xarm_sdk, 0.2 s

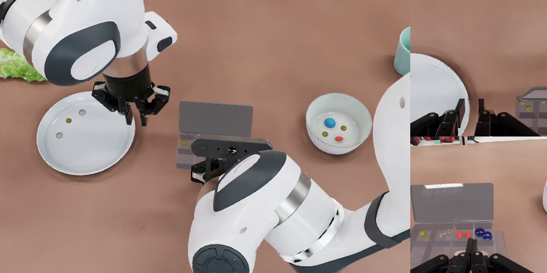R 446 -15 29, 79 -4 -62, -5 -100 0, 1. L 511 159 58, 0 1 -100, -5 -100 -1, 23. Camera -3 -6 854, 51 4 -86, 5 -100 -2
right.set_servo_cartesian([446.0, -15.2, 29.1, 179.9, -52.0, -2.9])
right.set_gripper_position(13)
left.set_servo_cartesian([511.3, 159.4, 57.8, -179.3, -0.1, -3.0])
left.set_gripper_position(220)

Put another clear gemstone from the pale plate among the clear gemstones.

right.set_servo_cartesian([445.7, -15.3, 29.1, 180.0, -52.0, -2.8])
right.set_gripper_position(4)
left.set_servo_cartesian([527.5, 216.3, 57.0, -179.8, -0.1, -3.2])
left.set_gripper_position(219)
